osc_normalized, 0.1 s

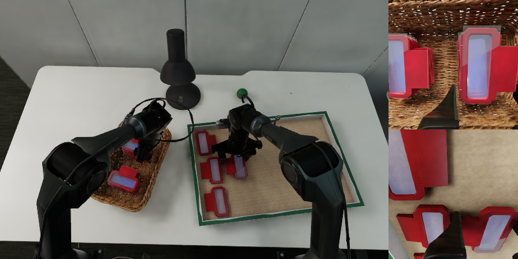R 331 -142 45, -19 -3 -98, 12 -99 1, 70. L 351 155 86, 3 27 -96, 95 -30 -5, 77. Camera 0 0 889, 46 0 -89, 2 -100 1

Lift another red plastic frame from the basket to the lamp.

[0.000, 0.000, 0.000, 0.000, 0.000, 0.000, -0.17, 0.000, 0.000, 0.000, -0.005, -0.003, 0.007, -0.22]
